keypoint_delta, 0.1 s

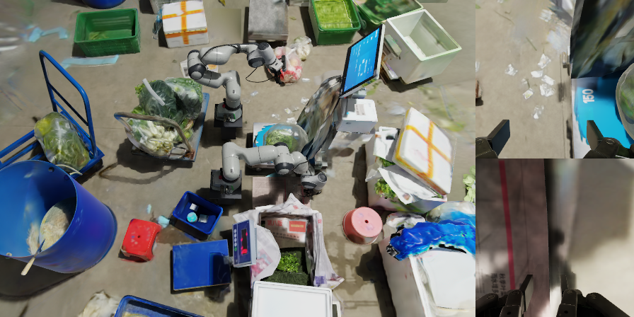R 599 2370 883, -3 100 0, 100 3 -2, 35. L 323 1756 1548, 43 90 1, -4 3 -100, 88. Camera 2413, 1 89 45, 100 -1 0

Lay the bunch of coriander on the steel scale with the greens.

R492434498497500500506499499
